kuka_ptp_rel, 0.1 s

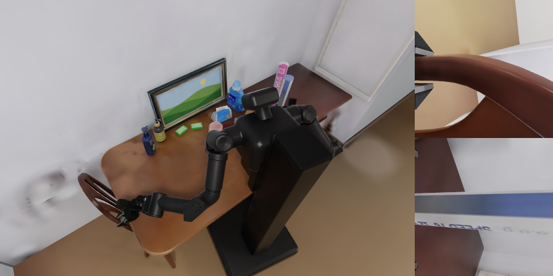R joints 37 -24 -18 -122 -36 8 -24, 371 -471 150, 88 -41 -25, -42 -91 0, 107. L joints 36 24 50 -83 65 11 41, 19 805 29, -5 83 -56, 100 4 -4, 33. Camera -600 533 1359, 58 -24 -78, -38 -92 0

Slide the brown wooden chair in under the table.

R: GRIP(106.5)
L: PTP_REL {A1 -0.26, A2 -0.26, A3 -0.21, A4 -0.50, A5 -0.10, A6 -0.10, A7 0.39}
L: GRIP(0.0)
